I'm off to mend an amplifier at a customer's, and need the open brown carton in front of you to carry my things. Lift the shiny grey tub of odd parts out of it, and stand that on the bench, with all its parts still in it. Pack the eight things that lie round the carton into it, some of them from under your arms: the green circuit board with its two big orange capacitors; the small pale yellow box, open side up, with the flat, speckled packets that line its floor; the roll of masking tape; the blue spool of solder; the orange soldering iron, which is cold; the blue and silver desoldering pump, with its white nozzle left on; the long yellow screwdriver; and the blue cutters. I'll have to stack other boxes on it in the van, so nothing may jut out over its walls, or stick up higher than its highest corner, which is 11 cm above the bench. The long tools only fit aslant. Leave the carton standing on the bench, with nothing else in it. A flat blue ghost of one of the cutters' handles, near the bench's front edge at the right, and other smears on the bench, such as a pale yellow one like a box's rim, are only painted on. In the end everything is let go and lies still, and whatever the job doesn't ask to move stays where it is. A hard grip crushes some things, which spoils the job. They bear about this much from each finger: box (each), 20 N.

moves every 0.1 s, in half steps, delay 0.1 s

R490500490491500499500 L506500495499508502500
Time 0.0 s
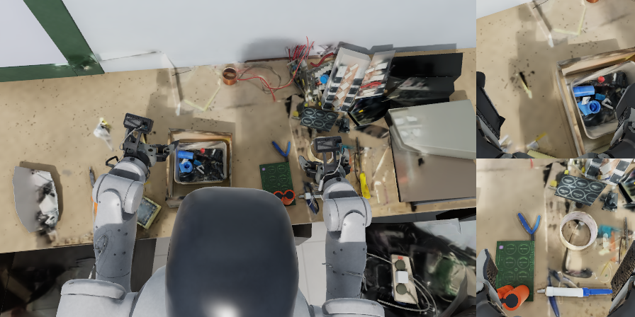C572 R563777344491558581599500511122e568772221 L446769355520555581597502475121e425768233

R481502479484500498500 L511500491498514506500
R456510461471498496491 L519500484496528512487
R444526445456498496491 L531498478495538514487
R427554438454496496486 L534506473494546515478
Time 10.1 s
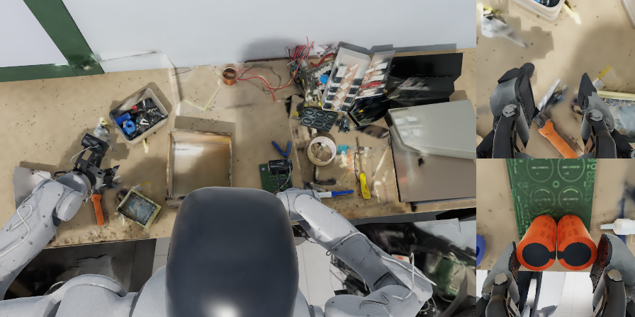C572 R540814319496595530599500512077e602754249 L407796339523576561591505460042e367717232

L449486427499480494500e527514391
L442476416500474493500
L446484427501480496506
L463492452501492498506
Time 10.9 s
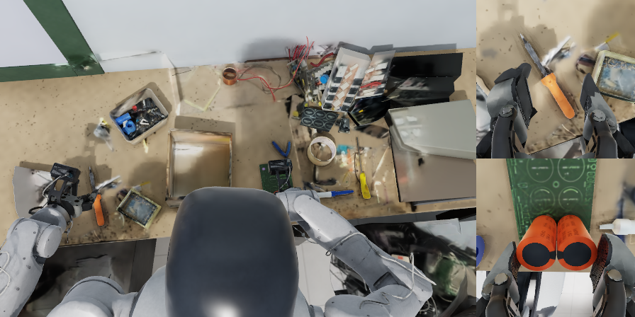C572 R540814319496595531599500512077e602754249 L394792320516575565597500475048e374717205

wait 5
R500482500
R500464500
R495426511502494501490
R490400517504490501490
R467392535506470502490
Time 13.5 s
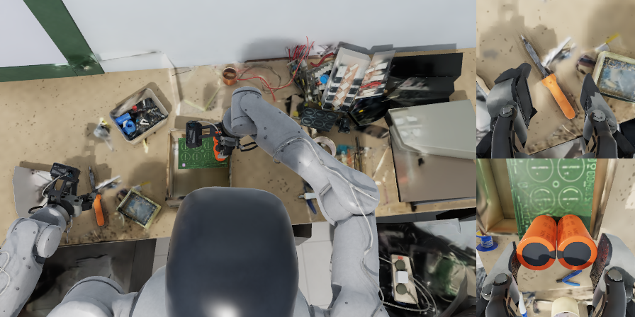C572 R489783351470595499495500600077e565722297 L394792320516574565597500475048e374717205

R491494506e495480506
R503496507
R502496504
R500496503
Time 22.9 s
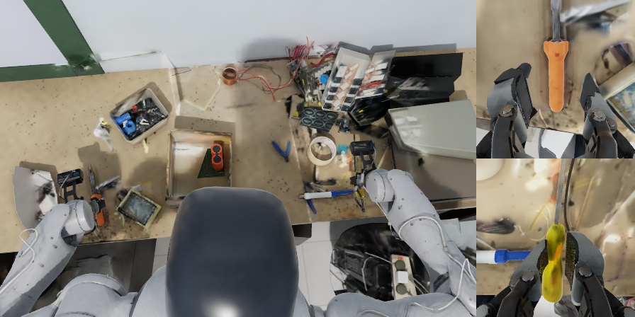C572 R598813336496593536599500513017e623724245 L392815313489593536595500530048e374729220

R367420508503472502490
R360430510503472502490
R351446509503472502490e471538548
R345456507503472502490e459546557
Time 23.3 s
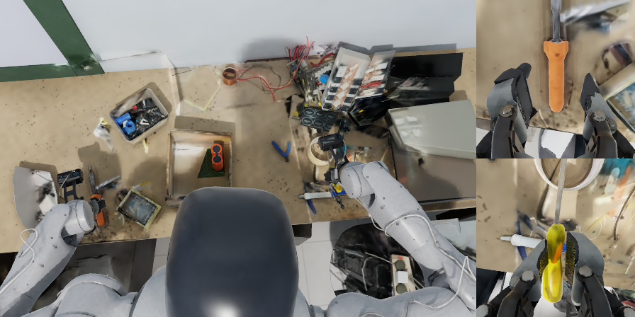C572 R573799336490593535595500530017e621725250 L392815313489593536595500530048e374729220

R340470503502472504490
R340476503500470503490
R340482503502470501490
R339486505503472502490
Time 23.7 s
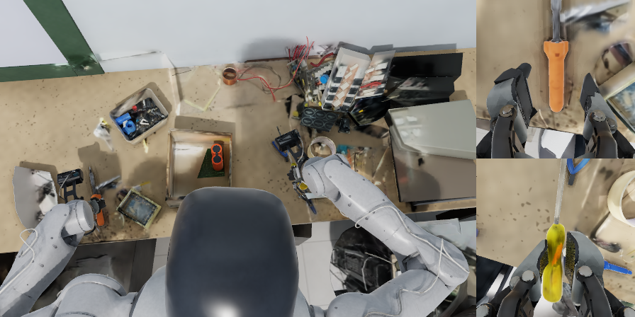C572 R543794336483593532588500548017e611733262 L392815313489593536595500530048e374729220

R340490503502472501490
R341494502500472500490
R340494503502472501490
R341494502500472503490
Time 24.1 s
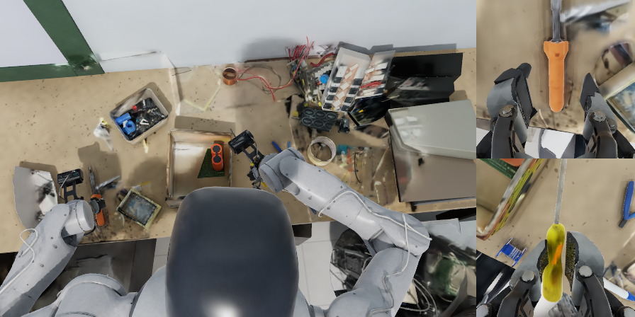C572 R513794336477593529577500563017e594738277 L392815313489593536595500530048e374729220

R354494501500474503490
R367494503500478500490
R403494502501484498490
R432494503502488501490e449478527
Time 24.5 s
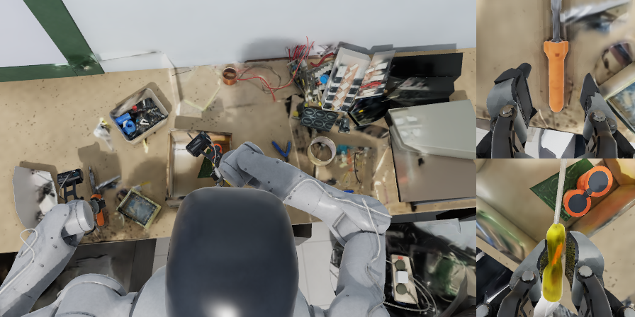C572 R486794336472593524566501575017e576739287 L392815313489593536595500530048e374729220

R469496502e480482518
R494496505
R501496506
R500498503
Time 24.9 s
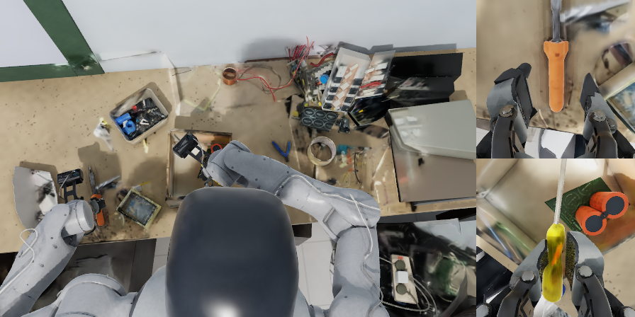C572 R480793336470593523563501578017e571737290 L392815313489593536595500530048e374729220

R500498503
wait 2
R495512497500498500490
R491528491500494500490
R495556489
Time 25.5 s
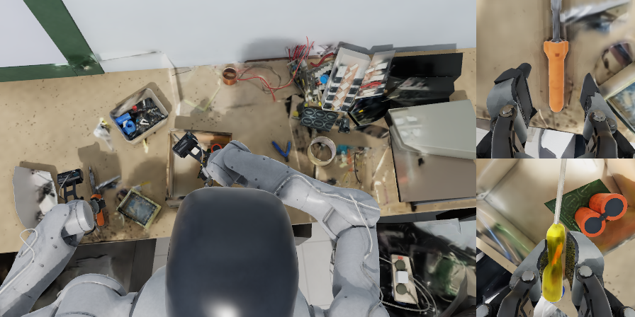C572 R480794336470592524562500578017e570738290 L392815313489593536595500530048e374729220

R499576492
R502588494
R502588494
R502580494
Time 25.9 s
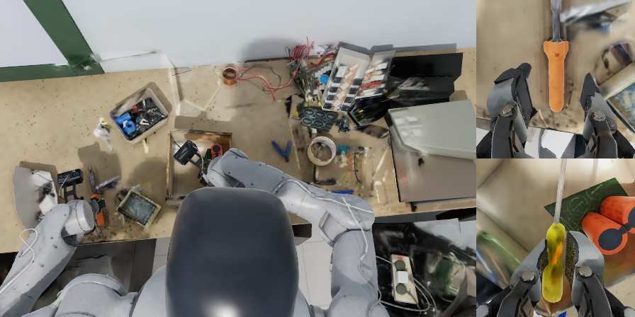C572 R479808336469592524561500579017e569742287 L392815313489593536595500530048e374729220

R502572494
R501552496
R501538496
R500518497500498500514
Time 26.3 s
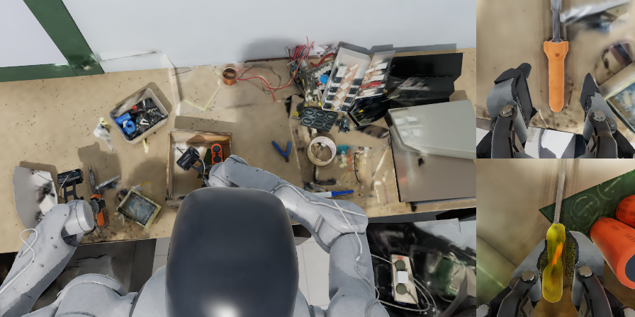C572 R479820335470592523561500579017e566746285 L392815313489593536595500530048e374729220

R500508497498498499510
R500502500500500500508
hold
hold
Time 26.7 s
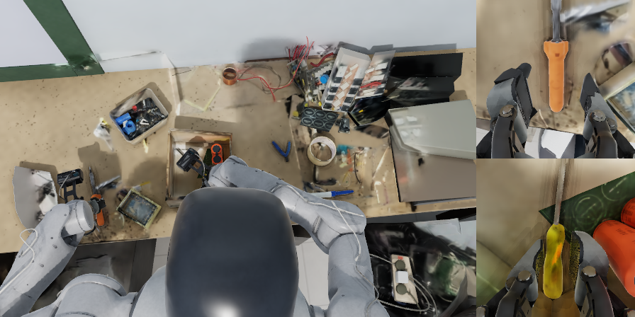C572 R479822335470593523561500580026e566747284 L392815313489593536595500530048e374729220

hold
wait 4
R500482500
R500464500
R503428502
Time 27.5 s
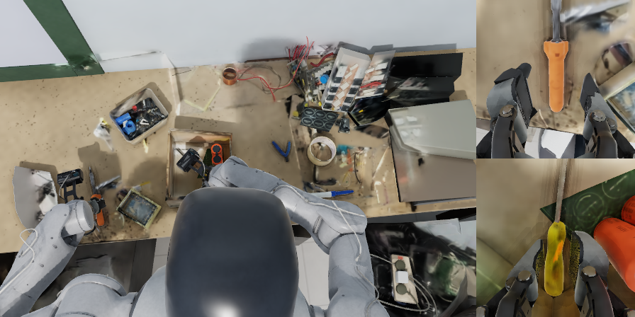C572 R479820335470593523561500580026e567746285 L392815313489593536595500530048e374729220

R505402503500498500500
R543400501502486501500
R582412495503476500500
R625450494501474498505
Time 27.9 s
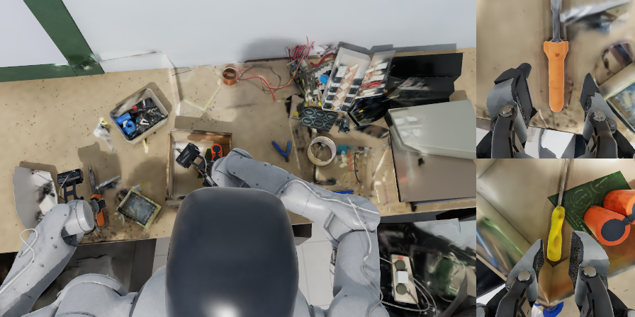C572 R484803333468593520554501584026e575740286 L392815313489593536595500530048e374729220

R636472492501470498505
R647500490501470498507
R645510491501472498500e601482435
R645524486500474497505e586486431
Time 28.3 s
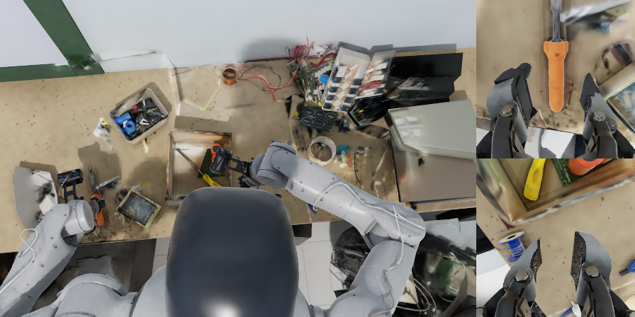C572 R509799330464593512533500594032e596734279 L392815313489593536595500530048e374729220

R639530484500474500500
R639538484498474499505
R643540487500476497500
R642544484500476497506
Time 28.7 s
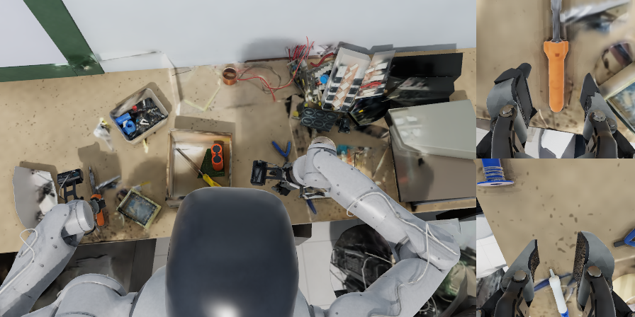C572 R535804327462592505511499599037e610731267 L392815313489593536595500530048e374729220

R640544483497476498500
R627540485497478498505
R611532489500482497500
R583522491500486497500
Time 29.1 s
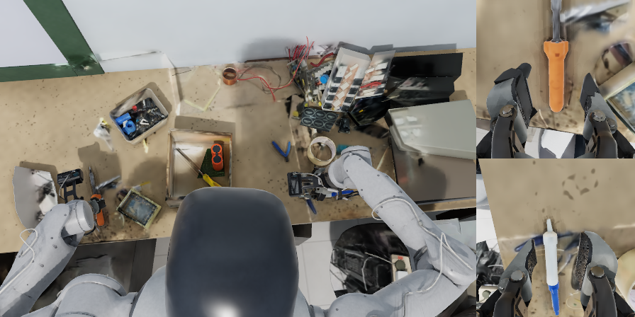C572 R559812324461592497492500600043e617726260 L392815313489593536595500530048e374729220

R566512498501492496500
R532504503
R513502502e500488507
Re499490509
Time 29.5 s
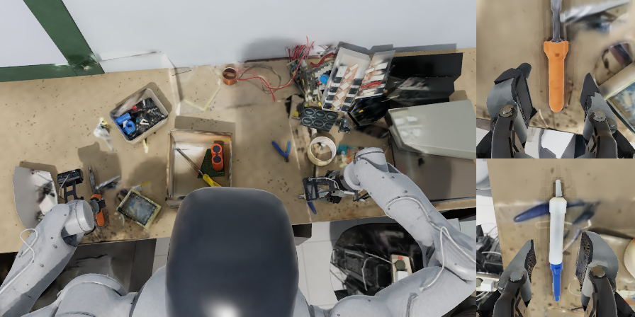C572 R569815323463593495487500599044e619719261 L392815313489593536595500530048e374729220

hold
R500498503
hold
hold
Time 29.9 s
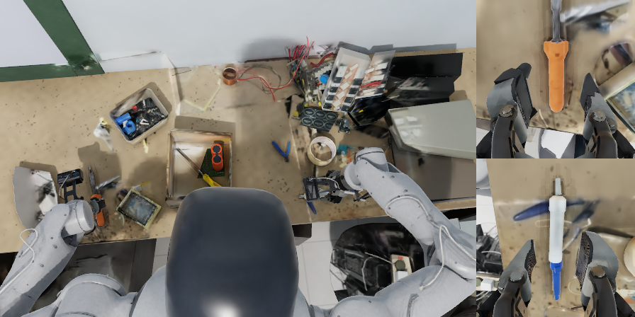C572 R570815323463593496487500599044e619718262 L392815313489593536595500530048e374729220

hold
R500512500
R501526498
R502544497
R501552496e485506524
R501542496e485500524
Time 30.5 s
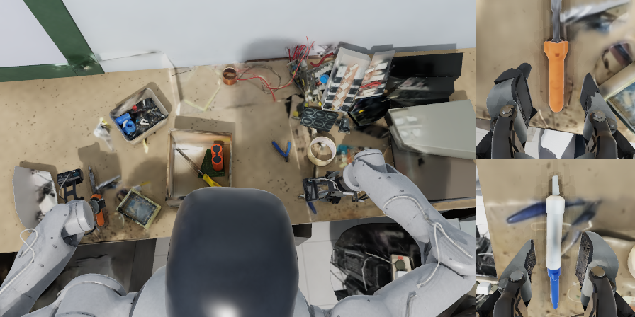C572 R570820323462593496488499599044e617719263 L392815313489593536595500530048e374729220

R502528497
R502512501500500500460
R501506498498500499460
R501502498498500499469
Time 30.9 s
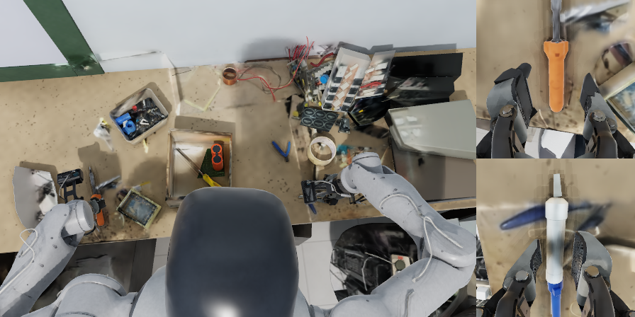C572 R570825323463593495487500599025e616719266 L392815313489593536595500530048e374729220

R500502500500500500483
R500502500500500500483
R501502498500500500483
hold
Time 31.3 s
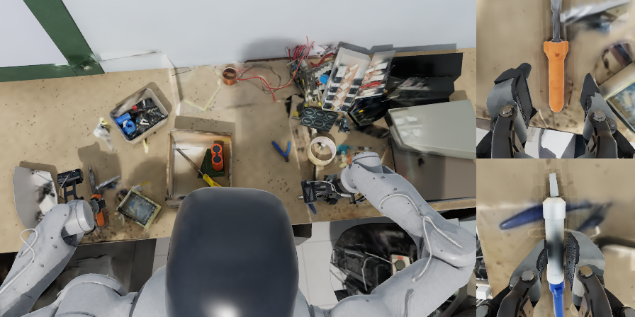C572 R570825323463593495488500599018e616719266 L392815313489593536595500530048e374729220

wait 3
R501480498
R501460498
R462438515502510501490
R426428531504518501490
R387426537503522502490e488474531
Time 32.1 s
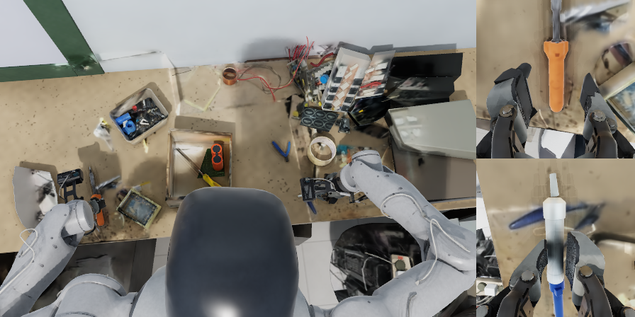C572 R566818323464593496493501600018e617717266 L392815313489593536595500530048e374729220

R372430541504526501490e475478546
R363432540504526501490
R362432539503526502490
R358438541503526502490
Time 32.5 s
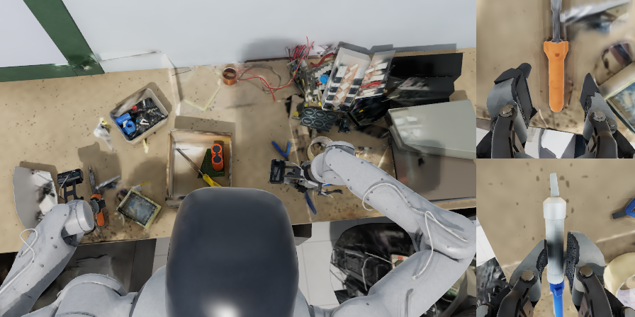C572 R543806331464593506515500599018e611714274 L392815313489593536595500530048e374729220

R355444541504526501490
R352452539502526501490e419526565
R349458539502526501490e406534563
R347470538502526504490
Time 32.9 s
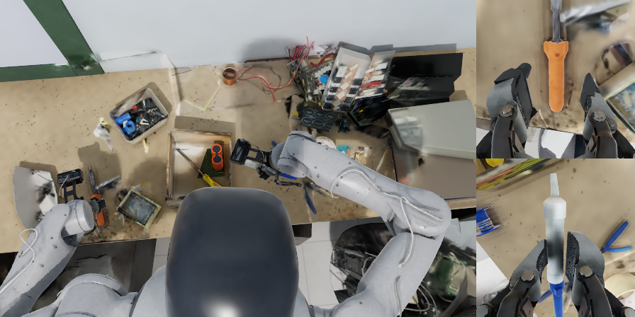C572 R517797340468593515537497593018e598715286 L392815313489593536595500530048e374729220

R345478534502524504490
R347486535502526501490
R346490537502526501490
R356494532500522503490e354528518
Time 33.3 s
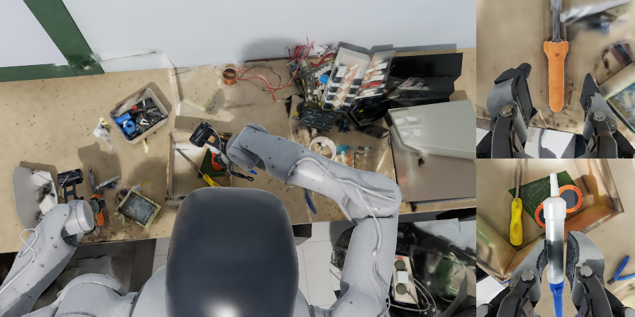C572 R489794348471593523556496583018e575720296 L392815313489593536595500530048e374729220

R367494528500520503490e358524502
R401496518499516502490
R429494510499510502490
R465494507
